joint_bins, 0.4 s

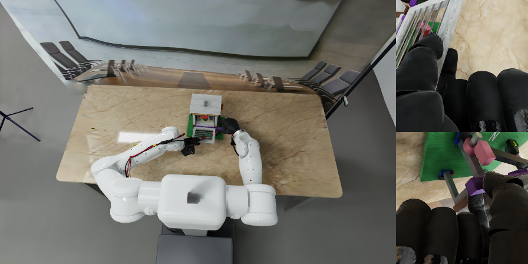R joints -88 -79 86 -90 -58 -16 21, 503 -109 106, 10 86 -50, -99 12 1, 10, tips 15 -134 183, 14 -155 183, -3 -130 114, 11 -124 105, 25 -126 96. L joints 52 -51 -27 -110 -132 20 74, 404 1 136, 64 -74 -21, -30 1 -95, 9, tips -6 147 196, -9 153 183, -25 138 99, -4 131 97, 12 130 94. Camera -166 -34 1308, 47 3 -88, 5 -100 -1

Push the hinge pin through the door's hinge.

126 129 130 128 129 126 125 60 125 130 130 126 124 131 128 128 128 128 128 128 128 128 128 128 128 128 128 128 128 128 26 128 128 128 128 128 128 128 128 128 128 128 128 128 128 128
